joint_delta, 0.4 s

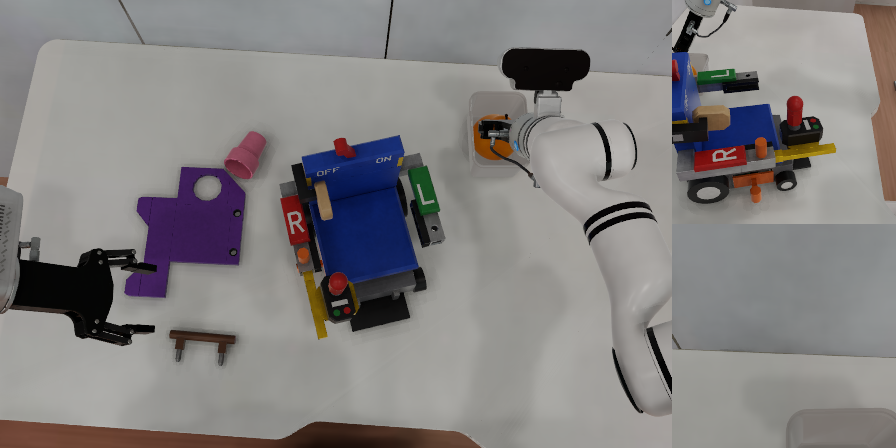R joints 61 110 -86 -26 -154 -47 191, 575 -215 75, 51 1 -86, 1 -100 0, 37. L joints -18 -82 71 81 87 108 -104, 285 231 240, 5 -68 -73, -100 -7 0, 61. Camera 160 18 920, 30 1 -95, 2 -100 0

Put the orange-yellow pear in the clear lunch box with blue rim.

R502501500505500502500512 L522455565784570474446487
